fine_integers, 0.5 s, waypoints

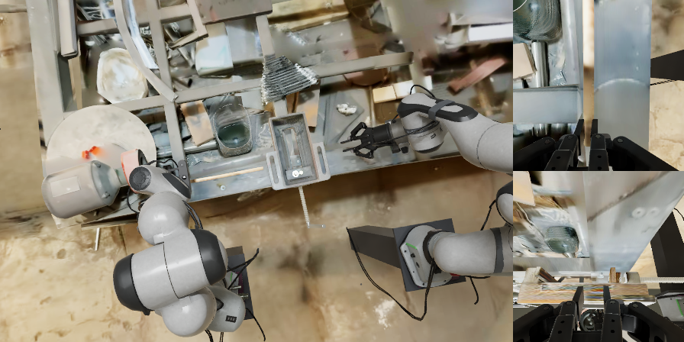R 405 -161 87, -3 81 -59, -100 -4 0, 27. L 380 486 20, 2 -7 -100, -100 -1 -2, 12. Camera 230 204 1361, 11 -2 -99, -17 -99 0
40494,-16134,8655,-16903,16280,8623,2661,37964,48648,1996,22038,-21805,972,1184

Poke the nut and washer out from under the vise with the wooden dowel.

40485,-16136,8663,-16899,16267,8643,2614,37576,48048,4094,22351,-21686,404,33
